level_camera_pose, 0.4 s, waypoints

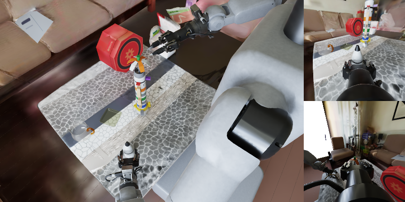R -2 556 652, -89 32 -33, -35 0 94, 35. L -113 945 374, -10 48 87, 99 1 11, 57. Camera 992, 0 82 58, 100 0 0
R499639413411532467465500594035 L472736344490548587599501511057

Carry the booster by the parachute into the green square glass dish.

R492641410411532467465500594034 L471736343490549587599501511080
